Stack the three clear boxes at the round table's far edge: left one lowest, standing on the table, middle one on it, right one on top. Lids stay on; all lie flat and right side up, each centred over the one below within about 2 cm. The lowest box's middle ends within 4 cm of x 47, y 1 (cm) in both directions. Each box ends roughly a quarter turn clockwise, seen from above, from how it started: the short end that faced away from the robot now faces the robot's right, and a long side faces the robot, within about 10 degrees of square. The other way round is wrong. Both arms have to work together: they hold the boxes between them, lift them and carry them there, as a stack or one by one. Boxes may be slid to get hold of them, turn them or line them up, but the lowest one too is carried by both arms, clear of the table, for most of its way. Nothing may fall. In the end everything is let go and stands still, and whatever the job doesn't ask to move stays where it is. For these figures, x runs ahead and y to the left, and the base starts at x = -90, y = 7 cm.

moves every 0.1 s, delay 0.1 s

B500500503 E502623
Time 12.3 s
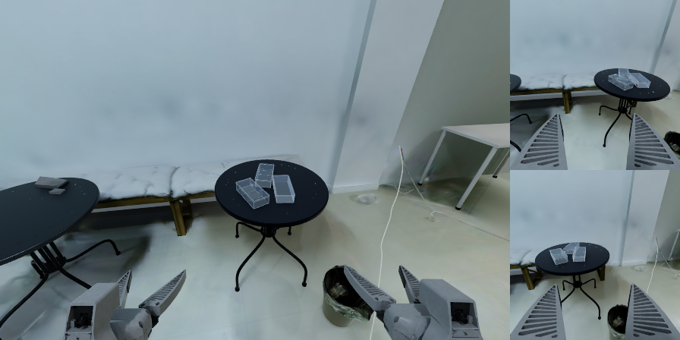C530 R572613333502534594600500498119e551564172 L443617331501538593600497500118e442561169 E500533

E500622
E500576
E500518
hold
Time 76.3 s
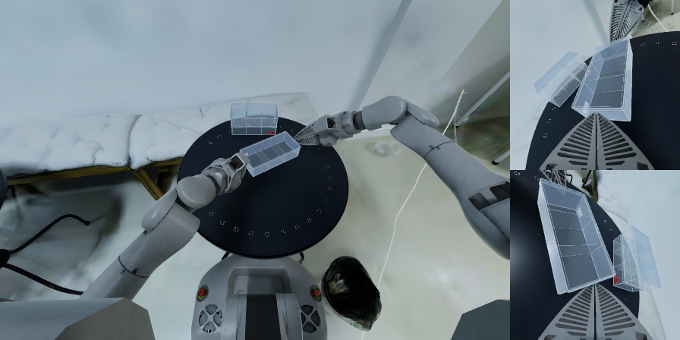C553 R538646395439570537490446584000e595584280 L487645368531560574563546437000e412595239 E500554

R484480516501503502500 L501480530501504499500
R484481516501503502500 L501480530501504498500
R484481516501503502500 L502481530501504498500
R484481517501503501500 L503481531501504499500
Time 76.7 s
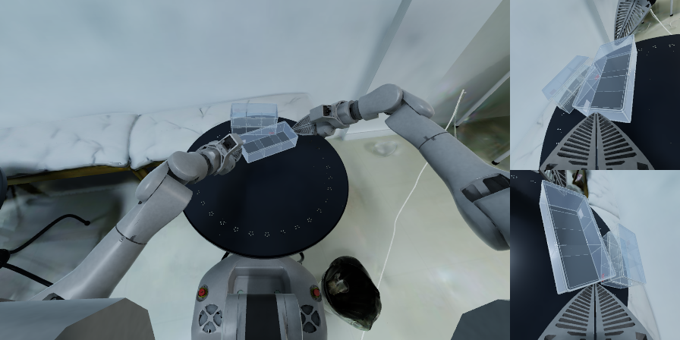C553 R536640403441569542496446584000e593583283 L484640380532560573562546436000e410593250 E500554

R483482517501503501500 L503481531501505498500
R482483516500502502500 L502481531501505498500
R482484515500502502500e493494512 L502482531501504499500
R483486515500503501500e493494511 L503482531501504499500
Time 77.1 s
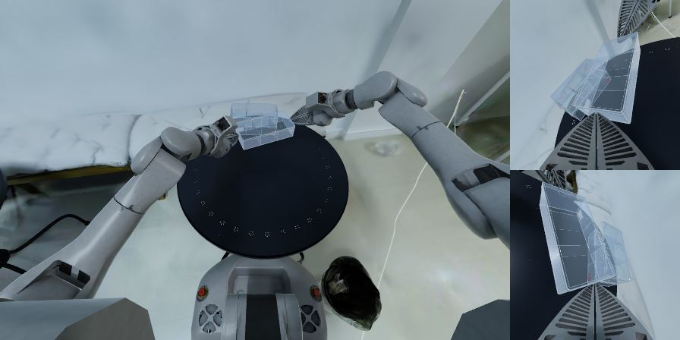C553 R534635412445569546502446584000e589581287 L480635392535560572560546434000e408590260 E500554

R483484516500503502500 L504482531501505498500
R481483517501503502500 L504483531501505498500
R481486517501503501500 L504483531501505498500
R481488517500503501500 L505484531500505498500
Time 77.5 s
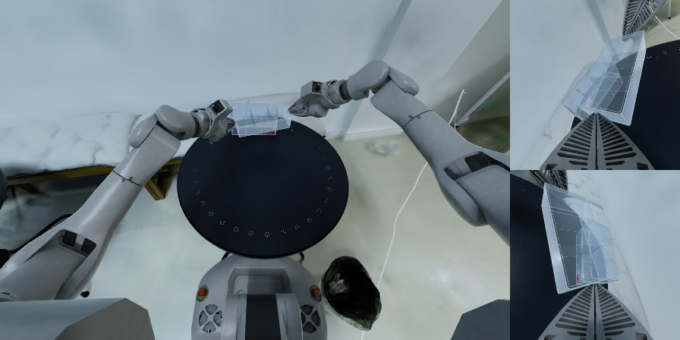C553 R533630419448569551509446583000e586579292 L477631405537559571558546432000e408585270 E500554

R481488517500503502500 L505484532501505499500
R481488517501503502500 L505485532501505499500
R481490517501503501500 L506486531501505498500
R481491517500504501500 L507487532501505498500
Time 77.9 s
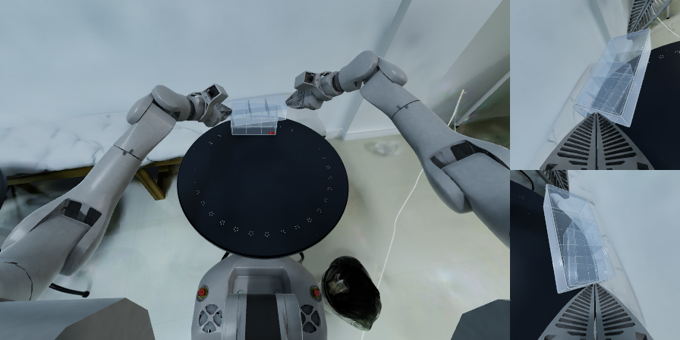C553 R530627428453569555515445582000e581577297 L473629419539560570555546430000e409580281 E500554

R481492518500504502500 L507489532500505498500
R481495517501503502500 L508491530501504498500
R481498514501502501500 L508492526501504498500
R482499510 L510494520501504497500
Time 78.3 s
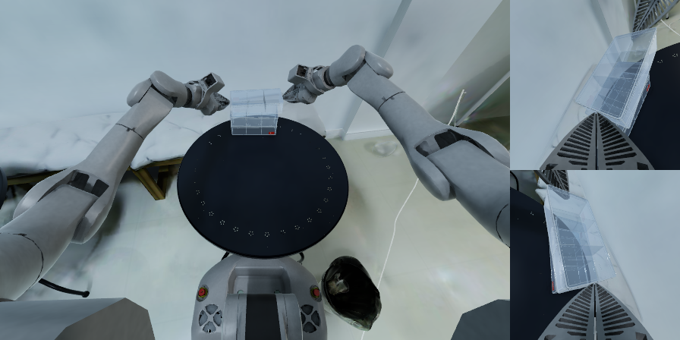C553 R528627435457569558522445581000e575574301 L471628431541560569553546429000e411574290 E500554

R484497504 L512492511501503497500
R485499503501499502500 L513497506500503498500
R484502503 L512501506500503498500
R484503502501499501500 L512500507501503498500
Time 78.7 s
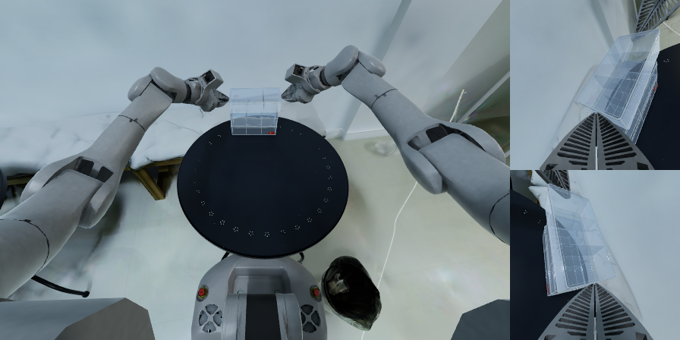C553 R528628439459569560525446580000e571573303 L470629437542560568552546428000e413570295 E500554

R484501501 L512499506501503498500
R485501500 L512498504501503498500
R485500500 L513496503501502498500
R485499500 L513497501
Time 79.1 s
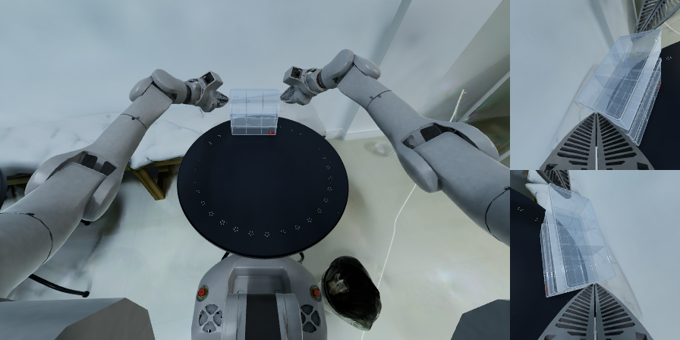C553 R527631440460569560526446580000e569573303 L469631439543559568552546428000e415569297 E500554

R485500499 L513499500
R485500499 L513500500500503498500
R485499498 L512498500500503498500
R485496498 L512496499
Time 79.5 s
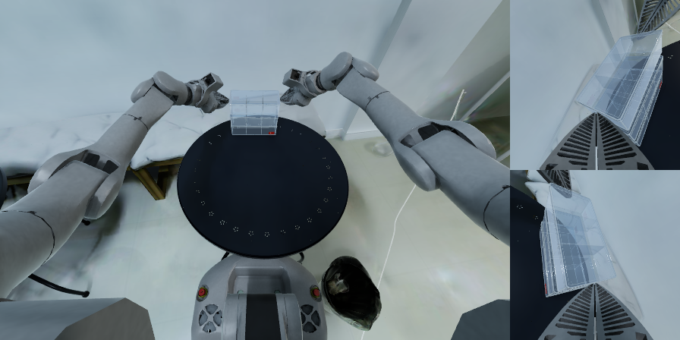C553 R527633440460569560526446580000e568572304 L469633440543559568552546428000e416568298 E500554

R485496498 L513495498
R485496498 L513495498
R485496498 L513495498
R485495498 L513495498
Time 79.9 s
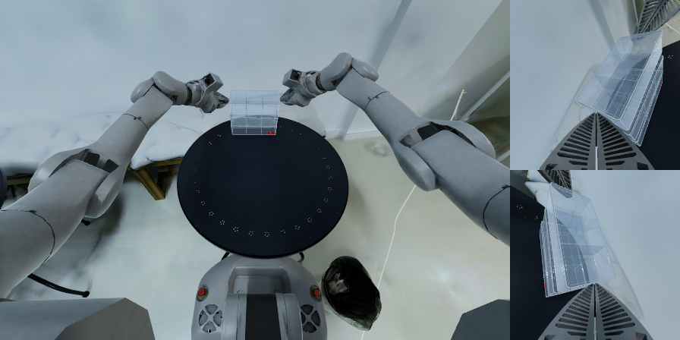C553 R527633440460569560526446580000e568572304 L469633440543559568552546428000e416568298 E500554

R485495498 L513495498
R485495498 L513495498
R485495498 L513495498
R485499498 L513499498
R485503498 L513503498
R487503498 L511503499
R488501498501498501500 L509501499500501499500
